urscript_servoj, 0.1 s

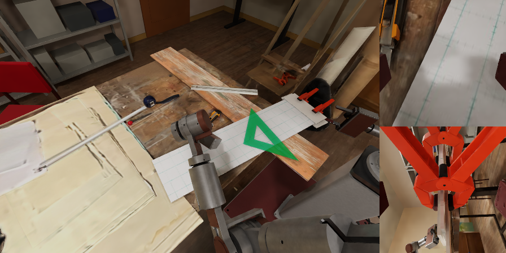R joints 59 -93 -60 -66 134 74 -50, 215 -405 8, 95 30 4, 1 9 -100, 84. L joints -107 -80 111 -98 -48 85 52, 515 230 66, 11 -63 -77, -98 -18 0, 83. Camera 222 595 725, 46 -39 -79, -64 -76 0
servoj([1.0334, -1.6195, -1.0431, -1.1574, 2.3457, 1.2920, -0.8660]) # right
rq_move(0) # right
servoj([-1.8636, -1.4009, 1.9410, -1.7098, -0.8391, 1.4911, 0.9031]) # left
rq_move(3) # left

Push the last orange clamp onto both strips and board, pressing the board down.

servoj([1.0360, -1.6181, -1.0415, -1.1494, 2.3492, 1.3010, -0.8726]) # right
servoj([-1.8656, -1.4007, 1.9408, -1.7140, -0.8397, 1.4953, 0.8977]) # left
rq_move(0) # left
